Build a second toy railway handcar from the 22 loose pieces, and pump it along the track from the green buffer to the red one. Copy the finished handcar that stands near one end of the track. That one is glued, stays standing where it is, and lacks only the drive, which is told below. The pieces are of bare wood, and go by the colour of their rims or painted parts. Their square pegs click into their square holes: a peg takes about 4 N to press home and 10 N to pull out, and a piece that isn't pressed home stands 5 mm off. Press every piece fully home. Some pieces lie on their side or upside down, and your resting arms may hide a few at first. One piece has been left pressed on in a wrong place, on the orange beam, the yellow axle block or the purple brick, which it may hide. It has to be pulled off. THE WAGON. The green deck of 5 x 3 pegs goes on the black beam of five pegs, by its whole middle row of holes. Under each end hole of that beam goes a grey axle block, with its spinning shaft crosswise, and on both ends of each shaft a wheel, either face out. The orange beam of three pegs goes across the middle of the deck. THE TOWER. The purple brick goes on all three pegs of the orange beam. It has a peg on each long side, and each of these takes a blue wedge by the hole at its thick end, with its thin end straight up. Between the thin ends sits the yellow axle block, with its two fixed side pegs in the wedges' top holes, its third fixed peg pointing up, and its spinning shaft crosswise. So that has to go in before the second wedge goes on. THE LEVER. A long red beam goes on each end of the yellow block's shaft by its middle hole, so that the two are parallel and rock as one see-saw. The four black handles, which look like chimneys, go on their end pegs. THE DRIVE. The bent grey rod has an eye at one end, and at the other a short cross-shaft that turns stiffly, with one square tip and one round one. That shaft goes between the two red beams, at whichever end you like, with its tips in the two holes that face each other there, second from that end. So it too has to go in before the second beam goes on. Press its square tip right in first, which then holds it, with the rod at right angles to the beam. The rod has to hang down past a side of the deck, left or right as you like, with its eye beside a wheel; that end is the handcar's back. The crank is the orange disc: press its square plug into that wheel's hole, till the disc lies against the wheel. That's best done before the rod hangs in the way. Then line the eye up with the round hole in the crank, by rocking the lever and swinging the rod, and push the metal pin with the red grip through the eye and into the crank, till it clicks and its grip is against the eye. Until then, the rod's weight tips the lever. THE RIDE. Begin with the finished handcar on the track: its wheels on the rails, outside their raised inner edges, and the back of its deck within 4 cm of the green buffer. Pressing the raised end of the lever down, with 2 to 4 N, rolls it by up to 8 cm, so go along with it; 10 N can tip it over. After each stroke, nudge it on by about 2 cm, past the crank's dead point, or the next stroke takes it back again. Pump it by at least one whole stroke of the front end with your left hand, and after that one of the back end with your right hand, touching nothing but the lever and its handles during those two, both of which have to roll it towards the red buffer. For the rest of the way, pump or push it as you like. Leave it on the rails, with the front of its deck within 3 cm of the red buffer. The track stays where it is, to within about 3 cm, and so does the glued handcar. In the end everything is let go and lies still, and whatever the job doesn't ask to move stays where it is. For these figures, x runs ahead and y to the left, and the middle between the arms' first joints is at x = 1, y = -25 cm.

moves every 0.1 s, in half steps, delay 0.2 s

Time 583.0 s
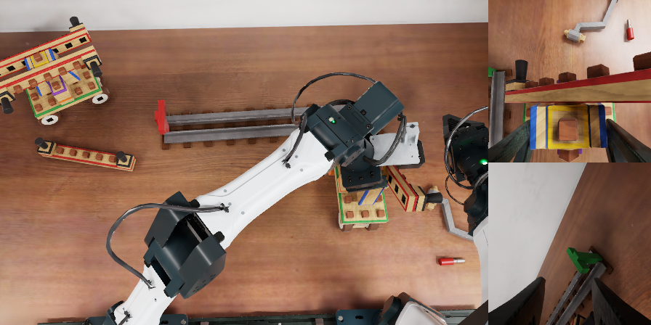C569 R599672336494546589544581461042 L562678314554584503504502400062

R497496501 L515512482494508498490
R496496501 L514512484494508498490
R497498501 L511512487496506499490
L507510492
L503506497
